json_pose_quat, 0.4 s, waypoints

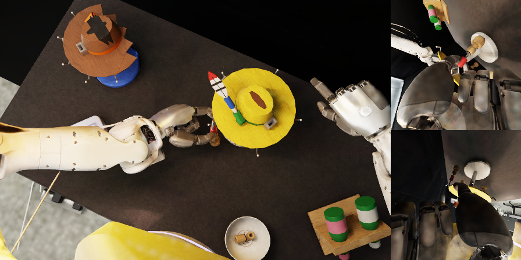R 599 -106 211, 40 47 -79, -50 -60 -62, 38, tips -46 -70 196, -43 -120 200, -22 -78 100, -2 -81 93, 16 -87 81. L 435 77 116, 15 -87 -47, 92 29 -25, 12, tips -40 84 187, -39 110 193, -20 79 100, 0 81 94, 18 85 83. Camera 246 37 955, 20 10 -98, 45 -90 0
{"right": {"position": [0.599, -0.106, 0.211], "rotation": [0.306, -0.889, 0.322, -0.112], "gripper": 0.038, "thumb": [-0.046, -0.070, 0.196], "index": [-0.043, -0.120, 0.200], "middle": [-0.022, -0.078, 0.100], "ring": [-0.002, -0.081, 0.093], "little": [0.016, -0.087, 0.081]}, "left": {"position": [0.435, 0.077, 0.116], "rotation": [0.342, 0.456, 0.726, -0.385], "gripper": 0.012, "thumb": [-0.040, 0.084, 0.187], "index": [-0.039, 0.110, 0.193], "middle": [-0.020, 0.079, 0.100], "ring": [0.000, 0.081, 0.094], "little": [0.018, 0.085, 0.083]}}

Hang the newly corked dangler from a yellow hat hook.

{"right": {"position": [0.598, -0.106, 0.211], "rotation": [0.306, -0.888, 0.323, -0.112], "middle": [-0.022, -0.078, 0.099]}, "left": {"rotation": [0.343, 0.453, 0.728, -0.384], "gripper": 0.039, "thumb": [-0.046, 0.073, 0.192], "index": [-0.043, 0.122, 0.197]}}
